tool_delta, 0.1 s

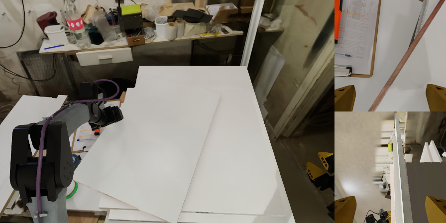R 526 685 358, -38 0 93, 0 100 0, 68. L -239 678 540, 15 85 51, 93 -30 22, 69. Camera 712, 0 76 65, 100 1 0

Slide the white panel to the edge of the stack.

R494501500500497499499 L502497501504503501501
